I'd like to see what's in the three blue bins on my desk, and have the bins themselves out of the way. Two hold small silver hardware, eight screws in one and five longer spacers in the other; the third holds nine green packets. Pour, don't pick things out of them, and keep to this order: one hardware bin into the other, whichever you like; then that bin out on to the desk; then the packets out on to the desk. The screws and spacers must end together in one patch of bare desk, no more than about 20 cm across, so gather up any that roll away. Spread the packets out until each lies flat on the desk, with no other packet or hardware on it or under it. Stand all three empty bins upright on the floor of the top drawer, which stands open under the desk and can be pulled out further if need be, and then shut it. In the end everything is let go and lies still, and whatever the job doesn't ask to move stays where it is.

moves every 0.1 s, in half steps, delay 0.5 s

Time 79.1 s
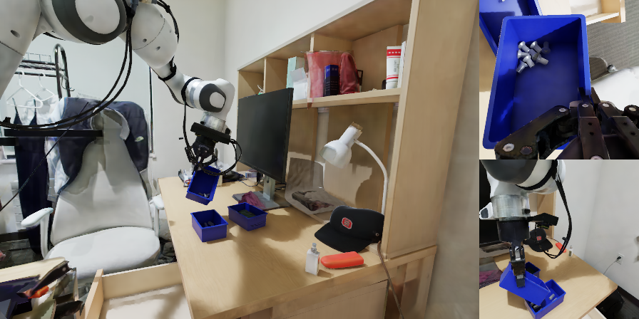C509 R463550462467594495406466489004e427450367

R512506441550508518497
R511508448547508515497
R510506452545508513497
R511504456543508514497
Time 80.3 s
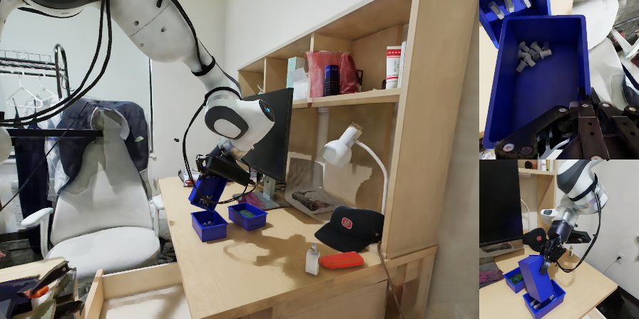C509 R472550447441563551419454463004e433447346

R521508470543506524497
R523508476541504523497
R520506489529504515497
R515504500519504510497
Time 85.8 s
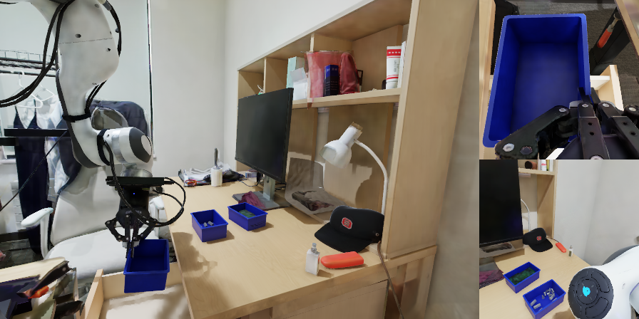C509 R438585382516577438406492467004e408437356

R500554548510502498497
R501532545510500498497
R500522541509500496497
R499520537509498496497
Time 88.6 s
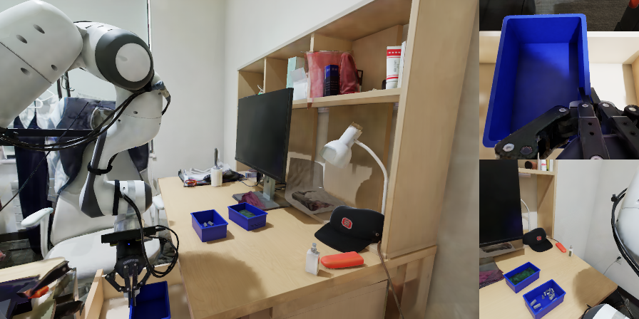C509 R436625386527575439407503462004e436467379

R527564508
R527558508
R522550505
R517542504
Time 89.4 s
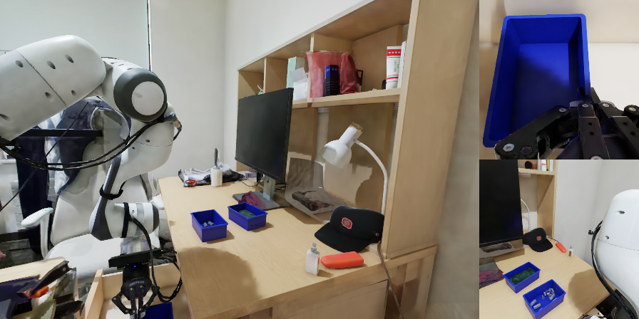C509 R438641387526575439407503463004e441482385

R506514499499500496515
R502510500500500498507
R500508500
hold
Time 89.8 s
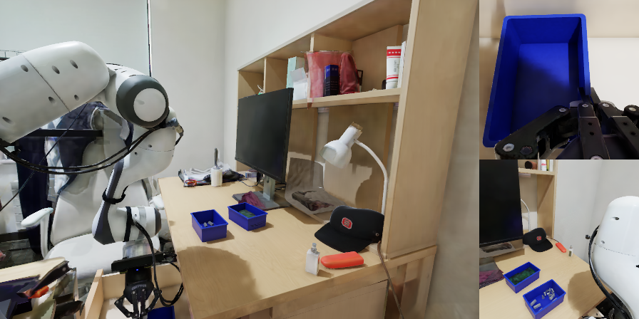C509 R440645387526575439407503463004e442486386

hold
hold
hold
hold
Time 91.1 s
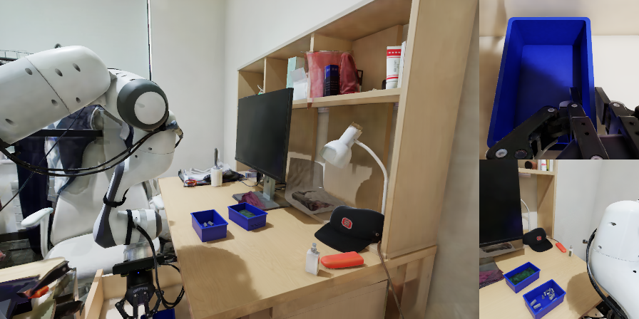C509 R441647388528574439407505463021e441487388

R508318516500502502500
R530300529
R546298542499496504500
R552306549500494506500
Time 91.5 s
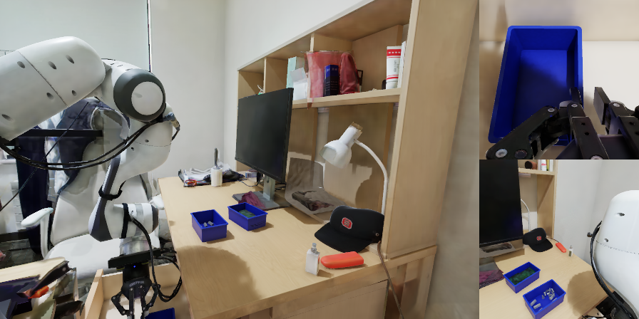C509 R438641387528575440407505463021e439481386

R552322559500494508500
R554336565498494509500
R555350579496494509506
R556360591494494510506
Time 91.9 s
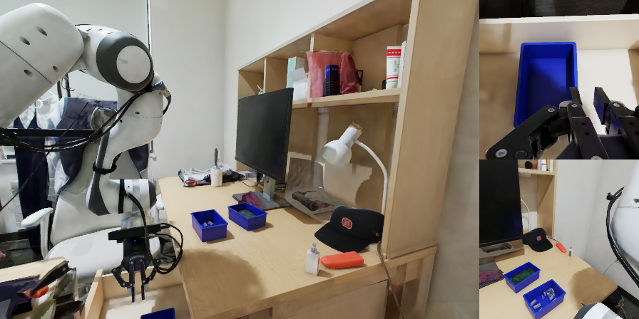C509 R438621394526577442406505465021e433465379

R556374605492494508508
R556384614492494508500
R553406627487494505508
R548428639483494506505
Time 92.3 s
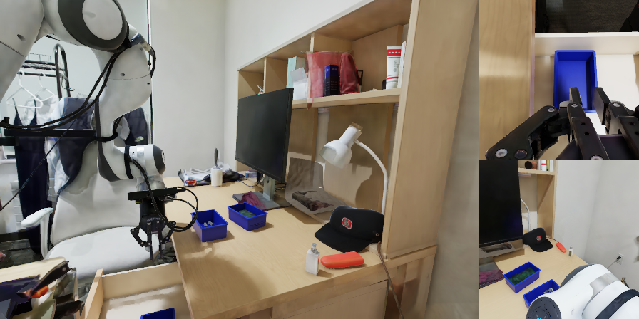C509 R447600404525579445407505464021e425451370

R528462635481494507508
R518492627481492507500
R507510585484494508500
R501514545485496508500
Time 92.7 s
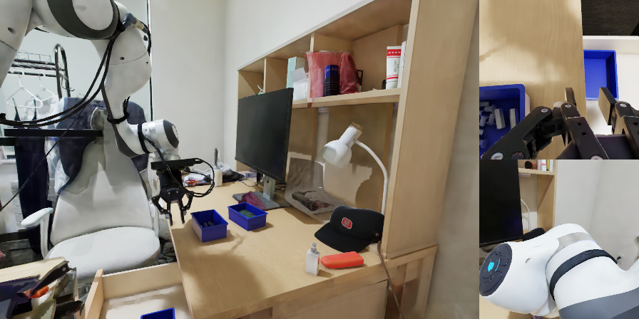C509 R460578422529579446408506461031e421448369

R502508516487498507500
R502496501489498507500
R501490496491498506500
R497486495491498506500
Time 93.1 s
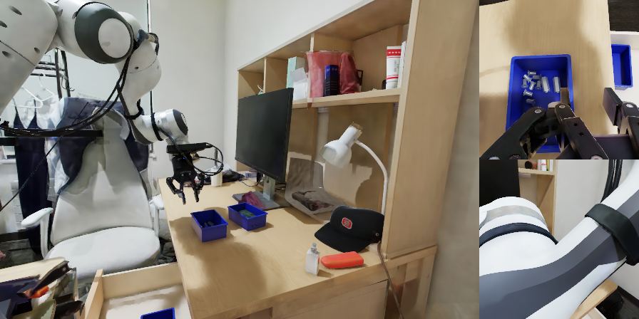C509 R465570441532577444410506457040e424456378

R493490498493498506500
R491496498495500503500
R491502498
R493504498
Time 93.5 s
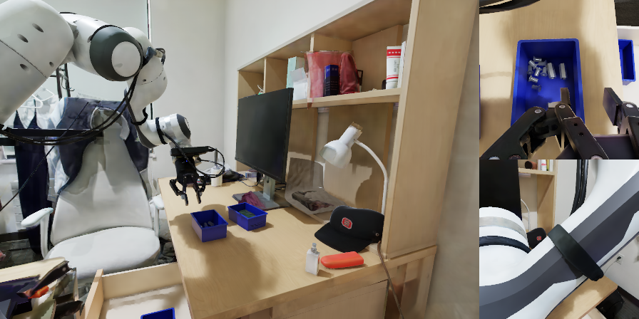C509 R466573446531576442410504457040e426462383

R495504497
hold
hold
hold
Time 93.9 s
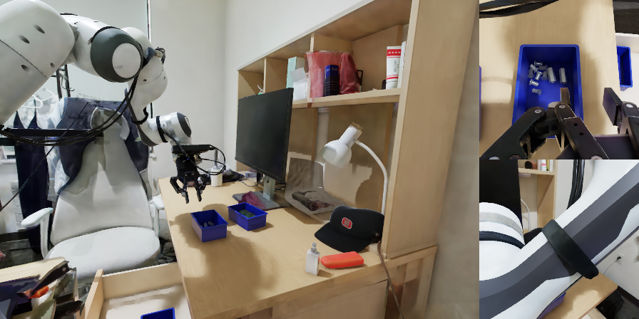C509 R466571445531574440411501455040e425462384

hold
hold
R505520495
R508542490
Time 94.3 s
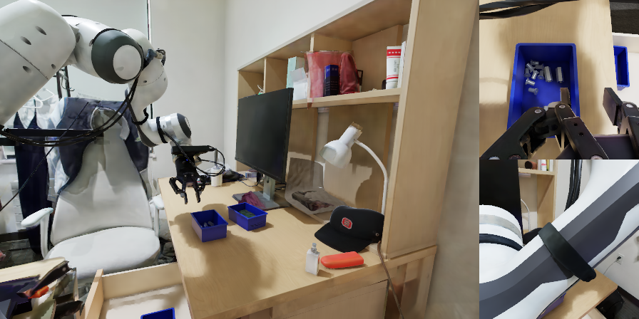C509 R465572445530574439410500456040e426463384

R509566485
R509584485
R508588490
R508584492505498497500
R508570498507498494500
R506558500507496494500
R505538503506496492460
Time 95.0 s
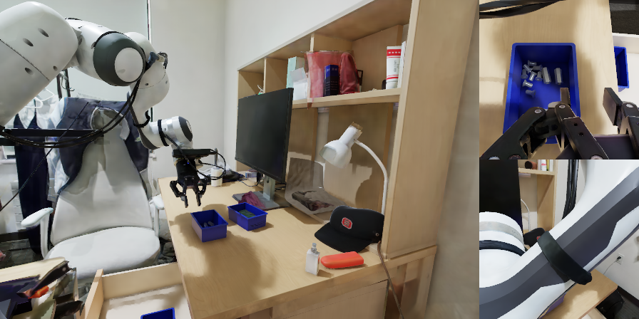C509 R466576443528573438410498457040e427464385

R503524505506498492460
R503514505506498492463
R503510505506498492473
R503510505506498492482
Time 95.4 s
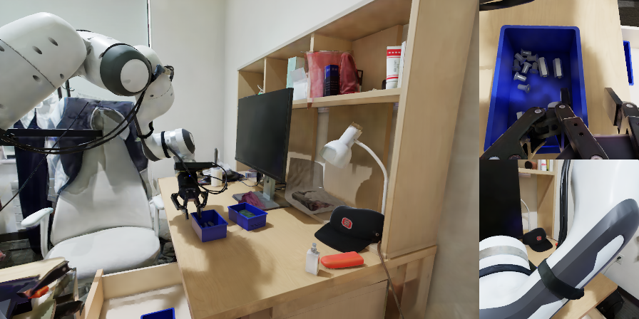C509 R467587441526574438410496457040e429469387

R503510505506498492491
R500502502505498495494
R500496498504498499495
R499496496502498501495
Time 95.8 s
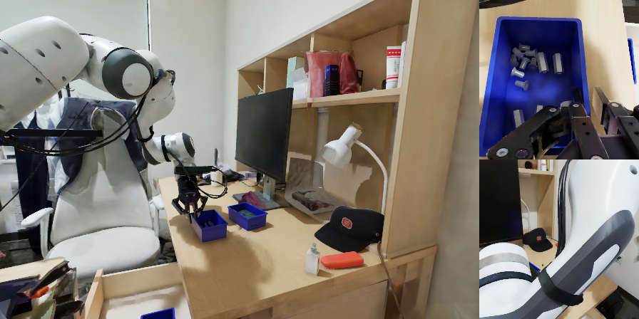C509 R466589441527573438410496457014e430471388

R499496496
R499498494
R497500495
R497500495
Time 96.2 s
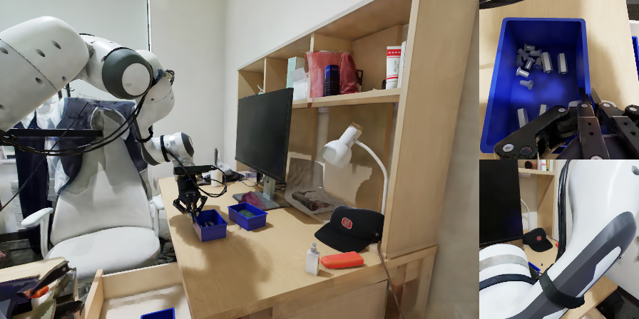C509 R467589442529573439410500457005e429470388

R497500495
R497500495
R497500495
R497500497
hold
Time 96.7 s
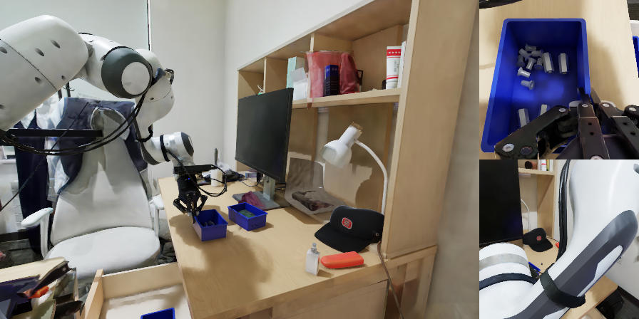C509 R467589443530574439410501457004e429470388

hold
hold
R500480498
R500458498
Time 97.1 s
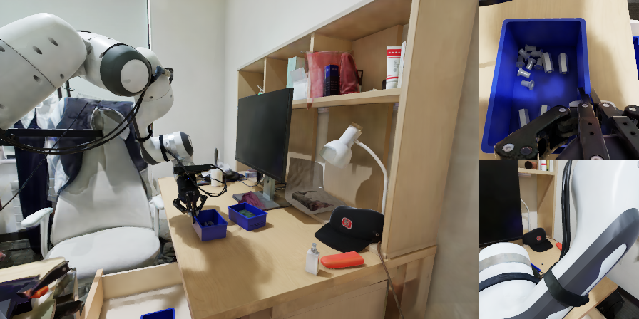C509 R467589442530574440410501456004e429469387

R498424499
R498390500502504500496
R491386521517516504497
R483392539531526509497
R473414573540530512497
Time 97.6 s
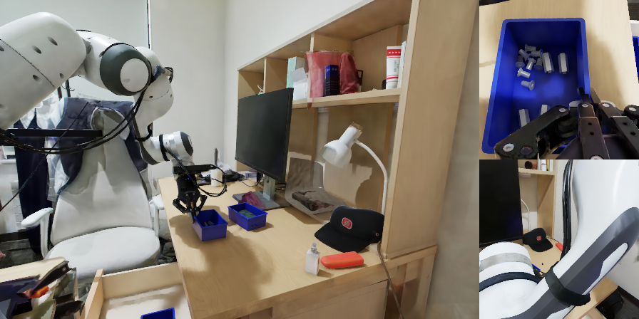C509 R467588442530574440410500456004e429468386

R470438602546530511497
R469458630546528509497
R468468649546528509497
R474472666543526508497
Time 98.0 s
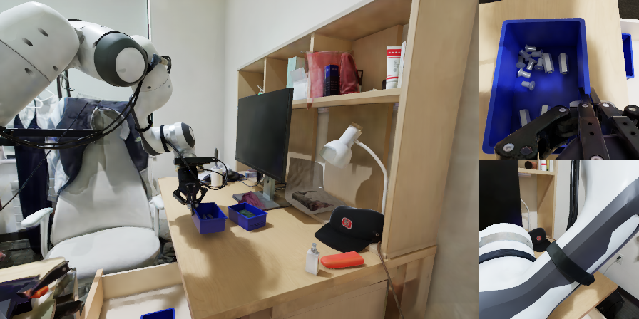C509 R466580444524579443408499460004e428464383

R483476676543526508497
R493482683541524506497
R498488688539522507497
R505494691535518508497
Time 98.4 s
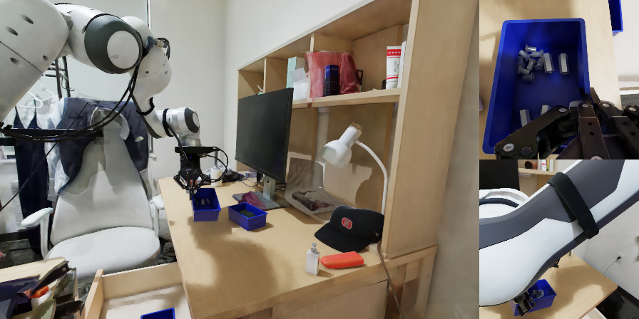C509 R461573458510592462404499471004e428459379

R510496693533516508497
R516500676529512507497
R520502660524510504497
R518502611513508503497
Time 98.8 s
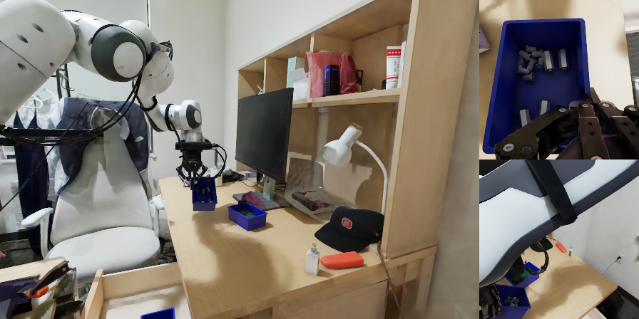C509 R458570480504599483402501480004e429463382

R516502570506506500497
R515500535
R514496515
R514494505494502500497
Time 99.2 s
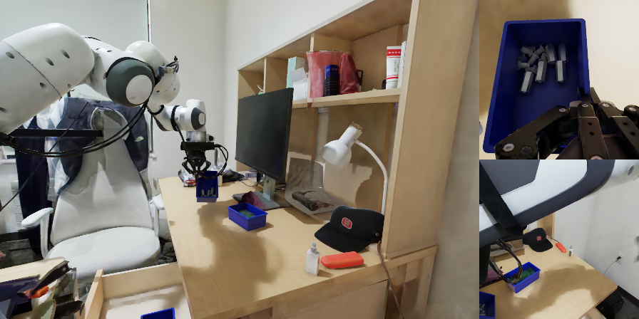C509 R458569504500600501401500484004e429474390

R510492499493502498497
R509490502
R510488506
R514484505
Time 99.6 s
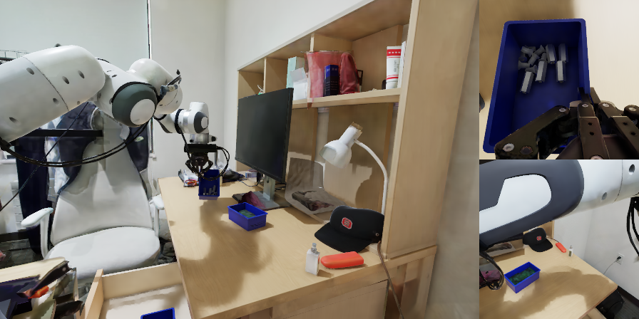C509 R459570515499600508401500487004e428484396

R515486502
R512492499
R506498499
hold
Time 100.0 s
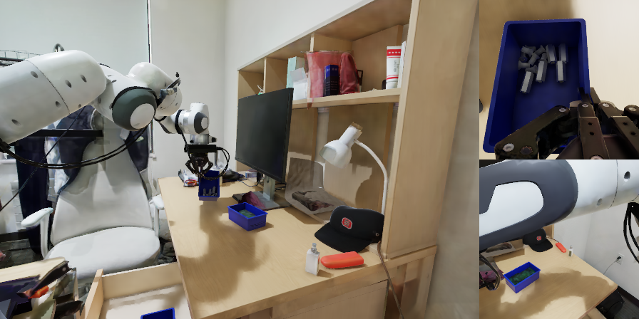C509 R459571515499600505401499486004e427486398

R497504497
hold
hold
hold
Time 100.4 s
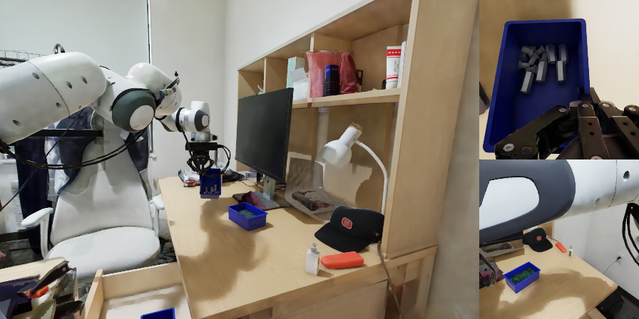C509 R461569516500600505401500488004e427487399

hold
R499504494512502499497
R499508488522504498497
R500514477536506497497
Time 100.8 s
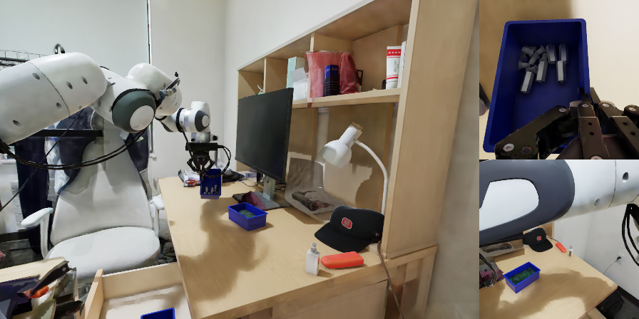C509 R461569516500600505401500488004e427487398

R500516459542510495497
R494512444543510497497
R485508432541508500497
R476502432540504502497
R476494438540504502497
R477492444536504503497
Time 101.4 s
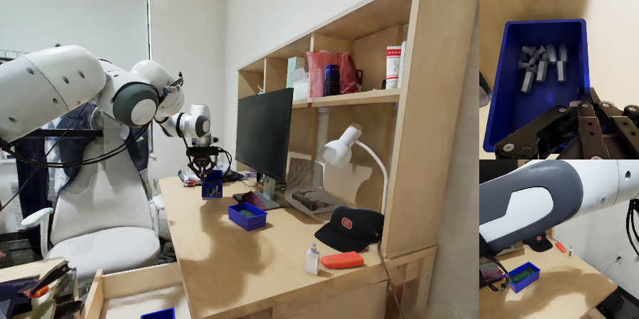C509 R463572519500598518401502489004e431483394

R479494450534502504497
R480494454534502506497
R481494457533500506497
R481492459533500506497
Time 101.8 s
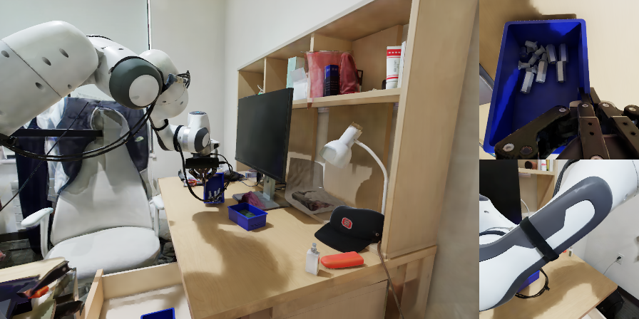C509 R464575514501592540400504492004e438474383

R482490463532498504497
R484488469534498504497
R485486475536498505497
R485482483538498505497
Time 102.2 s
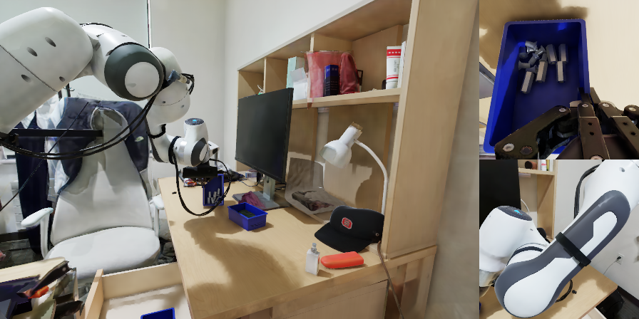C509 R464575509500583556400504495004e442470375

R486482487538498505497
R488482493538498505497
R487482499539498507497
R489484505539498507497
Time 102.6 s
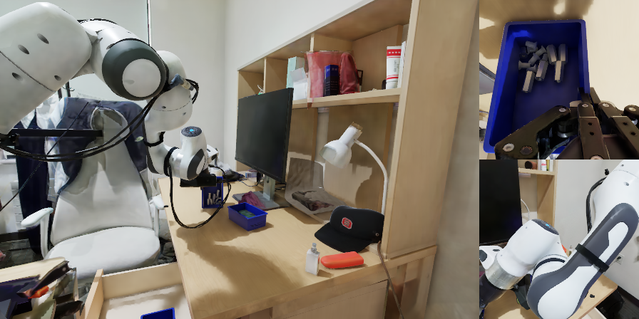C509 R464576503499574567400503496004e446471369

R489484507539498507497
R490486509539498507497
R492486510539498507497
R495484512539498507497
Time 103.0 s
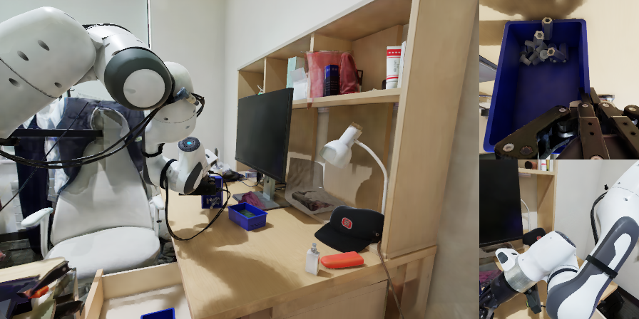C509 R464575500499564577400502496004e451475365

R499484513539500507497e546626453
R504480516541502506497e542636448
R506474517541502506497
R508472516541504506497
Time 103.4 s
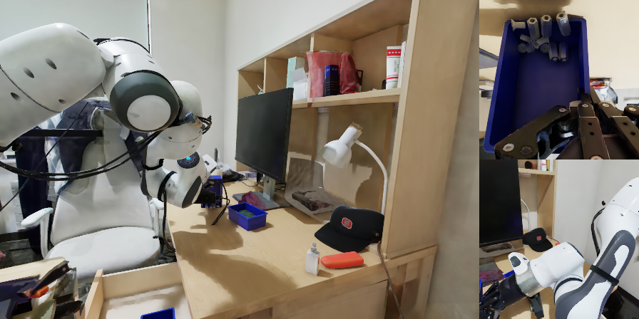C509 R463575499496550586400501496004e457485361

R514468515540504504497
R518470514532506502497e510608465
R518470512523506502497e506578474
R517470510517506502497
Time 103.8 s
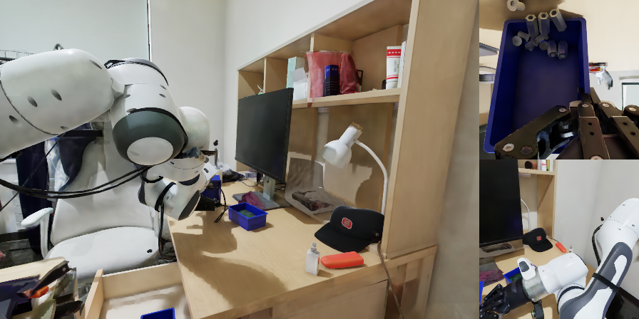C509 R462575498494540592400499494004e462496356

R515472509513504501497
R512476507508504500497
R512480505508502498497
R509484504506502499497
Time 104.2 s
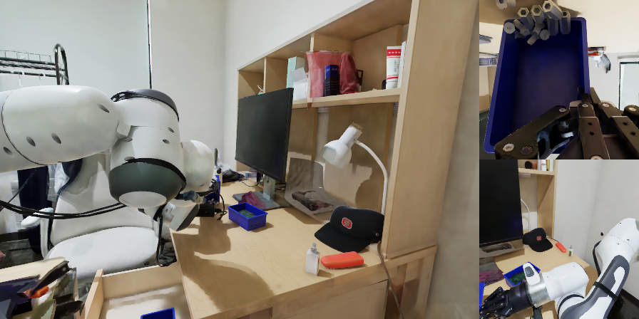C509 R461574499493526596400498493004e466512350

R506492500
R504498499
hold
hold
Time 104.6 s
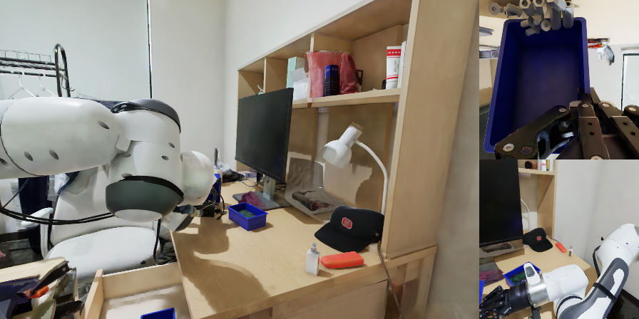C509 R462572500494522597400497494004e466517349

hold
hold
hold
hold
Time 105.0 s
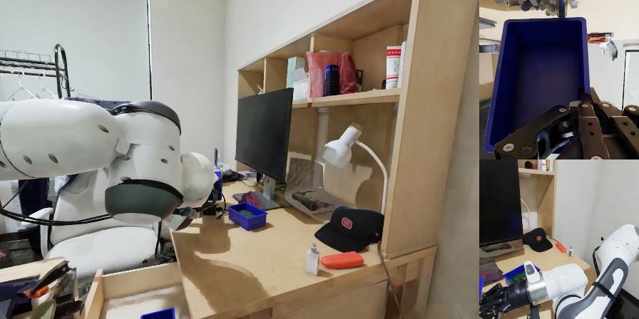C509 R463570501494520598400498495004e466517348

hold
hold
hold
hold
